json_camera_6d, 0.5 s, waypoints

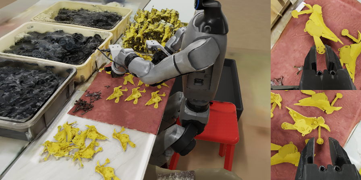R 64 -89 1221, -67 70 27, -29 -57 77, 26. L -90 -64 1189, -25 29 93, 93 -19 31, 15. Camera 687, 0 -80 -60
{"right": {"position": [0.064, -0.089, 1.221], "rotation": [-0.687, -0.437, -0.580, -0.287, -0.570, 0.770], "gripper": 0.026}, "left": {"position": [-0.090, -0.064, 1.189], "rotation": [-0.261, -0.939, 0.223, 0.934, -0.187, 0.305], "gripper": 0.015}}

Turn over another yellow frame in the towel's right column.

{"right": {"position": [0.063, -0.080, 1.226], "rotation": [-0.681, -0.432, -0.592, -0.301, -0.572, 0.763], "gripper": 0.026}, "left": {"position": [-0.092, -0.056, 1.195], "rotation": [-0.264, -0.941, 0.212, 0.932, -0.192, 0.307], "gripper": 0.000}}
